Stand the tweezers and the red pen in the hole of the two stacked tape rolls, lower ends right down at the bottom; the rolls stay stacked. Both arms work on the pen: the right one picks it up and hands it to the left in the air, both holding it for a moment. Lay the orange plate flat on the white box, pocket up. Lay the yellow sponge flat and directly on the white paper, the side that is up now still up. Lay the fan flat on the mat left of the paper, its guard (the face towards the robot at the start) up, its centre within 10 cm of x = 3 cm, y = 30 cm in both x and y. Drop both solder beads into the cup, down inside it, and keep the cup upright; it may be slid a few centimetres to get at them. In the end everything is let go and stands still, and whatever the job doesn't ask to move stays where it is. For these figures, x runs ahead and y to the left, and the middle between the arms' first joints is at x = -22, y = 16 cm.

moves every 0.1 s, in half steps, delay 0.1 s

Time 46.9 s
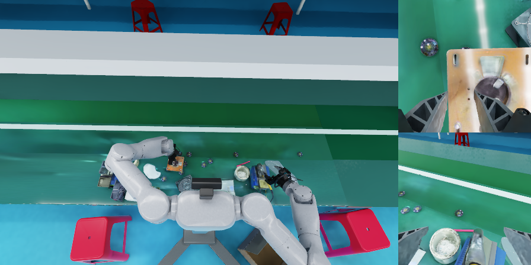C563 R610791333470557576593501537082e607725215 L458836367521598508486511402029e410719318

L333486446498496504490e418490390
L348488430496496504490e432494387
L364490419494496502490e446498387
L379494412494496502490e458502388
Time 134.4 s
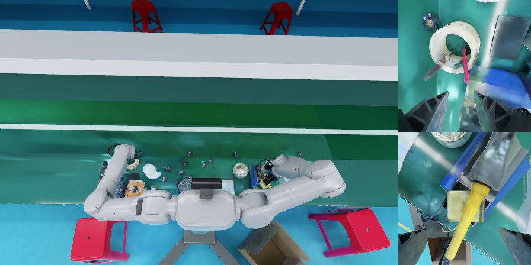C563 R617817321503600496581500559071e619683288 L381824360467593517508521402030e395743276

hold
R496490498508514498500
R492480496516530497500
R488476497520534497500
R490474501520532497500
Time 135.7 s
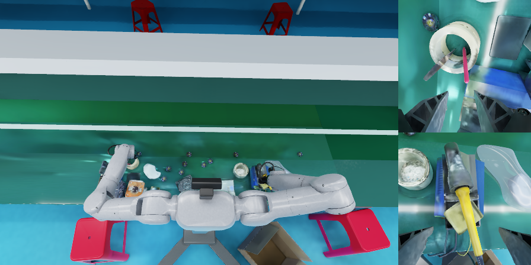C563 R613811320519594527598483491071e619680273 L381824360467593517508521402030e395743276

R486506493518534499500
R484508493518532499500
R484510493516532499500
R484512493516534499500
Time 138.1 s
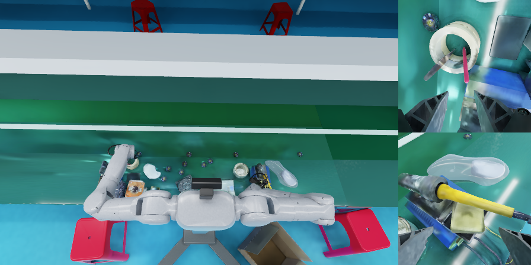C563 R607821317554576536558498418071e630724267 L381824360467593517508521402030e395743276

R496512496504508500500
R498508496
R498506496
hold
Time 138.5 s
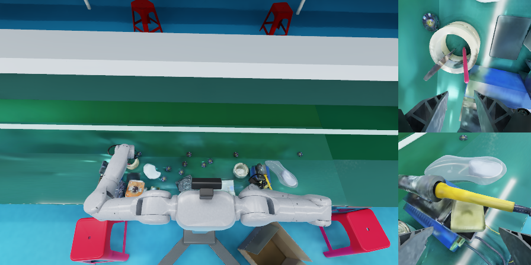C563 R607822316555575536555500416071e629728267 L381824360467593517508521402030e395743276

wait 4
R504512502
R508522506500502500500
R508526504
R506524506500504502500
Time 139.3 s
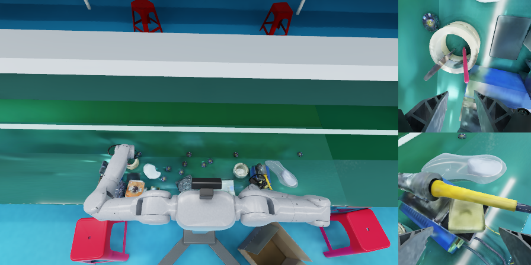C563 R608825317556575536554500416071e629730267 L381824360467593517508521402030e395743276

R508522506
R508518508
R506514508
R504512506500502500500
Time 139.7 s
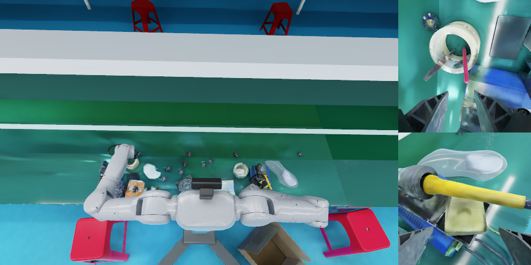C563 R610830317556576534553500415071e629733266 L381824360467593517508521402030e395743276

R504512506
R504512508
R506510508
R506508508
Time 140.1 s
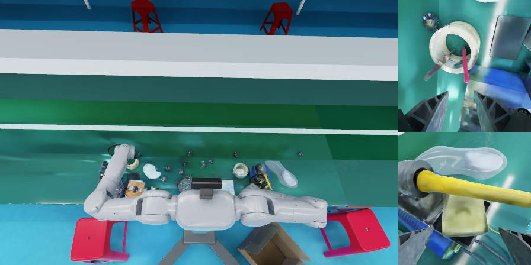C563 R611832318556576534552500415071e628735266 L381824360467593517508521402030e395743276

R504506508
R502506508e495512490
R502506508e495512490
R504510498500502500500
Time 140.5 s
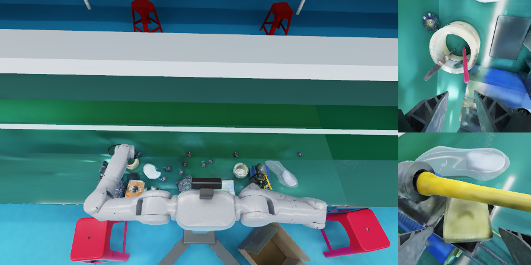C563 R612833319556576534552500415071e628736265 L381824360467593517508521402030e395743276

R504510500
R504508506
R502506506
R502506506
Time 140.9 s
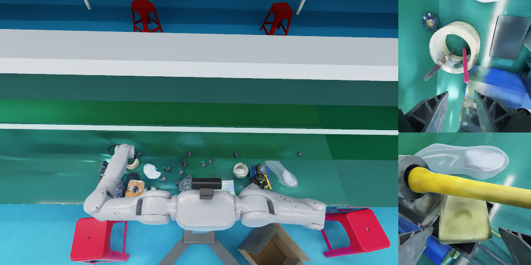C563 R613835319556576533551500414071e627737264 L381824360467593517508521402030e395743276

R504506506
R504506506
R502504506
R500502506
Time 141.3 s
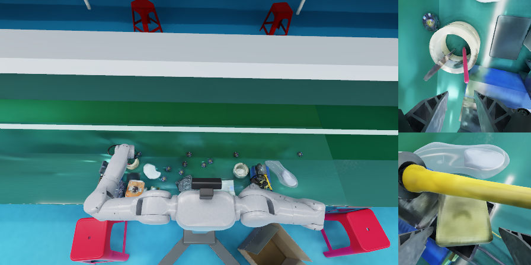C563 R613837319556576533551500414071e627738264 L381824360467593517508521402030e395743276

R500500506
R500498504
R500498504
R500498504
R500498504
hold
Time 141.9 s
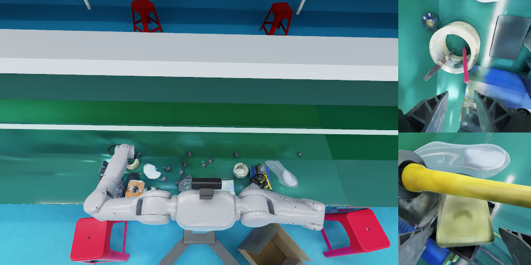C563 R613837320556576533551500414071e627738264 L381824360467593517508521402030e395743276

hold
hold
hold
R500500500500502500471
R500500500500502500471
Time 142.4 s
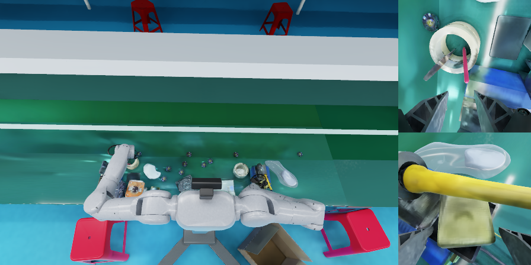C563 R614837320556576533551500414059e627738264 L381824360467593517508521402030e395743276

R500500500500500500483
R498500500500500500492
R500502498500500500492
R500502498500500500492
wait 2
R490494497
R482486493
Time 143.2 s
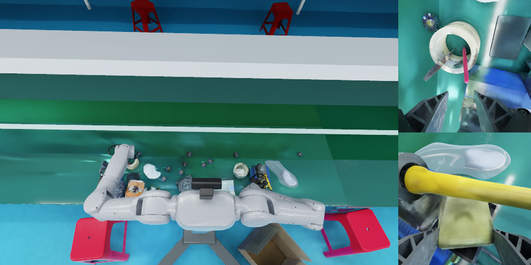C563 R613836320557575533551500414050e627738264 L381824360467593517508521402030e395743276

R474484493
R478486495
R478492495
R478496495
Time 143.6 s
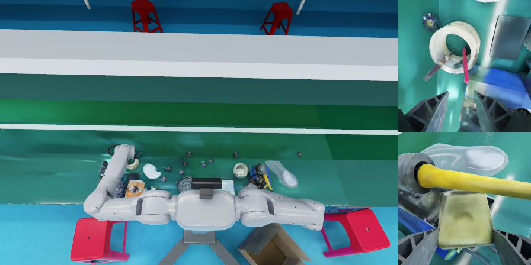C563 R609834318557575533551500414050e627739264 L381824360467593517508521402030e395743276

R478498495
R480498497
R482500497
R482500497e491518486
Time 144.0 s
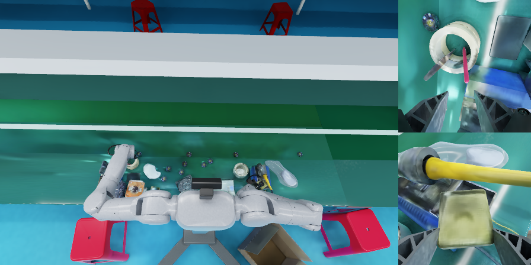C563 R606833317557575533551500414050e626742263 L381824360467593517508521402030e395743276

R484500497e491518484
R486502493
R488500495
R488498499
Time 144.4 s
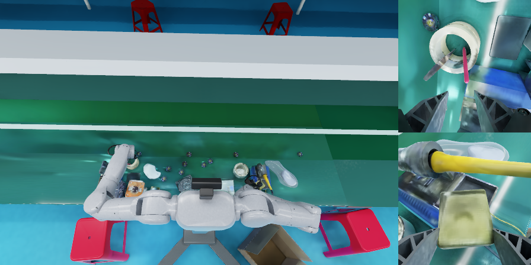C563 R603833317557575533551500414050e625744261 L381824360467593517508521402030e395743276

R488500497
R488500497
R488500497
R488500499e491514482
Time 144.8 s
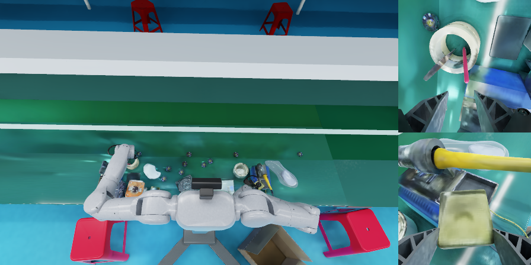C563 R601833316557575533551500414050e624746260 L381824360467593517508521402030e395743276

R488500499e491516480
R490502493
R490500495
R490498499
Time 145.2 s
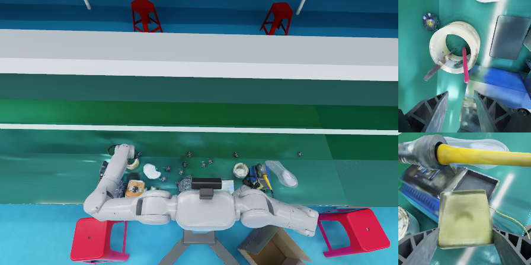C563 R600833316557575533551500414050e623748258 L381824360467593517508521402030e395743276

R490500499
R494500498e493508486
Re495506488
R498500496
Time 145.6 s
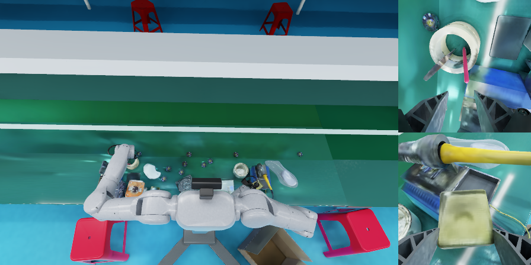C563 R599833316557575533551500414050e622749257 L381824360467593517508521402030e395743276

hold
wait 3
R492500508502492500490e498502498
R473504527504470496490e496506494
R440510541504444494490e491510490
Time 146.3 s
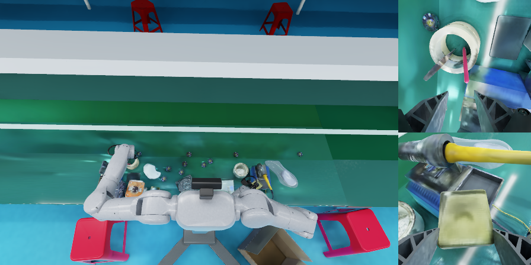C563 R596832319554574541560501420050e621750256 L381824360467593517508521402030e395743276

R400520537502424496490e489514485
R369526519500414498490e489514481
R353534490494412500490e487514479
R356538461490420501490e487512481
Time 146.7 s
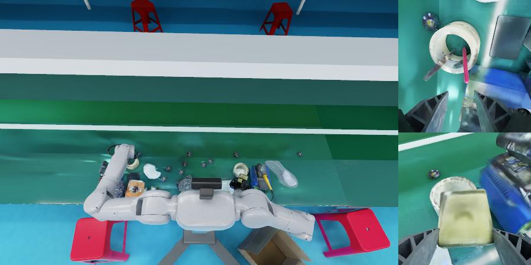C563 R570836326520572566595500470050e619752253 L381824360467593517508521402030e395743276

R383536448490438501490e489512485
R428526458490462501490e493508490
R473512479494486500490e498502496
R496502496
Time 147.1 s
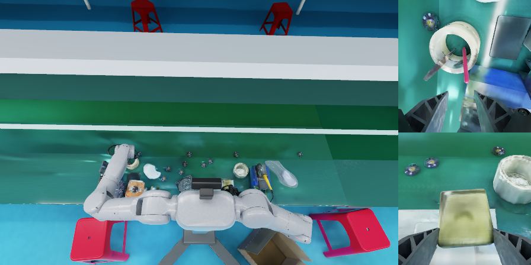C563 R554841318500575566600500500050e618754251 L381824360467593517508521402030e395743276

R498502498
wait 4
R500512500
R500524500
R502530502
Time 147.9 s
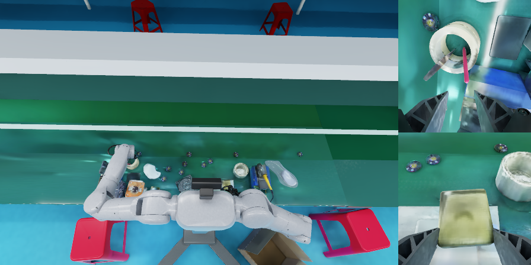C563 R554843318500576565600500501050e617755251 L381824360467593517508521402030e395743276

R500530502
R500528502
R500526502
R500522502
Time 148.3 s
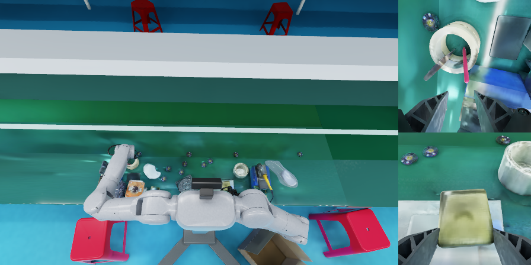C563 R554849318500576565600500501050e615758250 L381824360467593517508521402030e395743276

R500514502
R498514502
R498516502
R500516502
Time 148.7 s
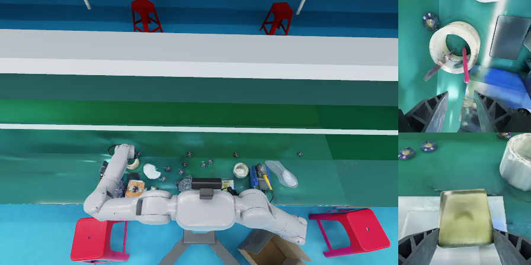C563 R554853318500576565600500501050e614759250 L381824360467593517508521402030e395743276

R500514502
R500512502
R500512502
R500510502
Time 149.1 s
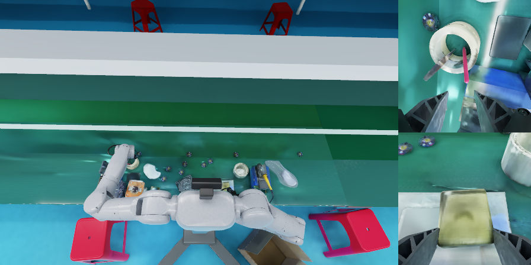C563 R554855318500576565600500501050e613761250 L381824360467593517508521402030e395743276

R500510502
R498508502
R498508502
R498508502
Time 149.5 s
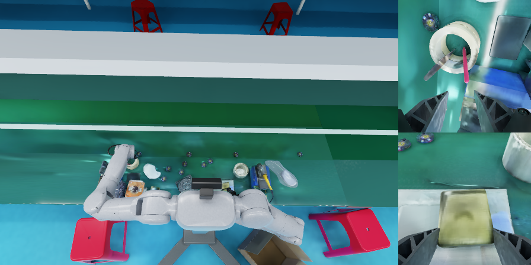C563 R554857318500576565600500501050e612762250 L381824360467593517508521402030e395743276

R500508502
R500508502
R500508502
R500508502
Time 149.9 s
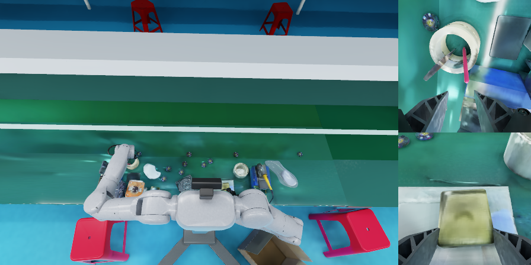C563 R554859318500576565600500501050e611763250 L381824360467593517508521402030e395743276

R500508502
R500508502
R498506502
R498504502
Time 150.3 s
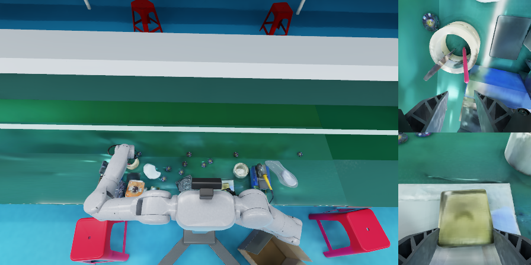C563 R554861318500576565600500501050e610764250 L381824360467593517508521402030e395743276

hold
hold
hold
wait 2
R500500502500500500518
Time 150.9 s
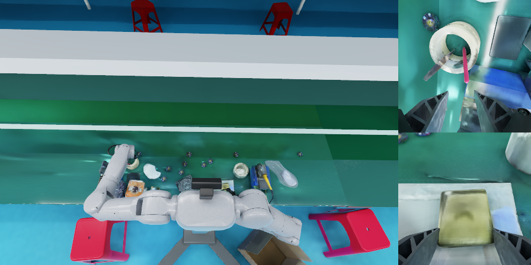C563 R554861318500576565600500501050e610764250 L381824360467593517508521402030e395743276

R500500502500500500518
R500500500500500500512
hold
hold
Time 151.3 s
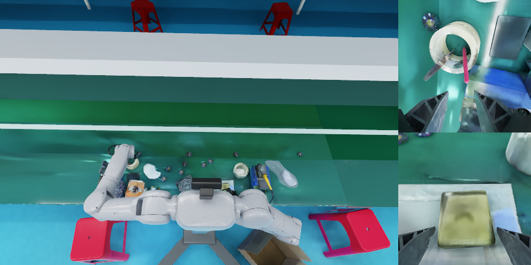C563 R553861318500576565600500501066e610763250 L381824360467593517508521402030e395743276

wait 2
R502488496
R501478490
R501472488
R501472488
R501472488
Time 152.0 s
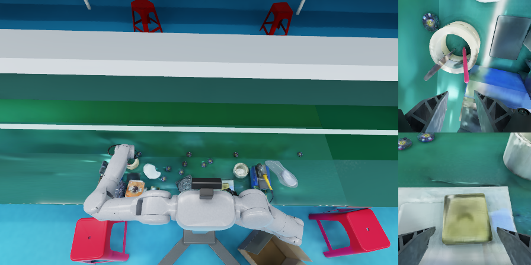C563 R553856316500576565600500500066e612761249 L381824360467593517508521402030e395743276

R503472488
R503472490
R504470494
R502468498
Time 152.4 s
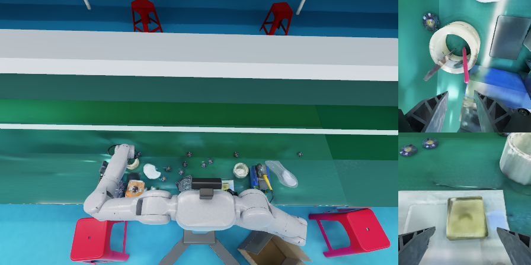C563 R553851315500576565600500500066e615758249 L381824360467593517508521402030e395743276

R502470498
R502470498
R504470496
R502482498
